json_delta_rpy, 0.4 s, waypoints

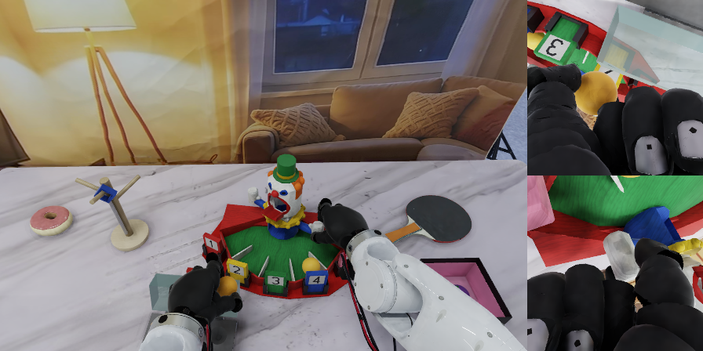R 539 -123 94, 30 57 -77, -89 46 -1, 27, tips -56 -110 191, -44 -147 200, -50 -116 104, -25 -109 113, -14 -106 107. L 389 69 112, 45 -61 -66, 80 60 -1, 35, tips -24 114 210, -11 149 210, -23 116 122, -2 109 119, 11 106 111. Camera 82 -8 695, 72 1 -69, 0 -100 -1

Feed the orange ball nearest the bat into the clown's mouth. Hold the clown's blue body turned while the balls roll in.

{"right": {"position": {"x": -2.7, "y": 2.9, "z": -2.1}, "rotation": {"roll": 0.3, "pitch": 0.1, "yaw": 0.1}}, "left": {"position": {"x": 101.5, "y": -46.1, "z": 59.2}, "rotation": {"roll": -6.9, "pitch": -6.1, "yaw": 0.3}, "grip": 0.27}}
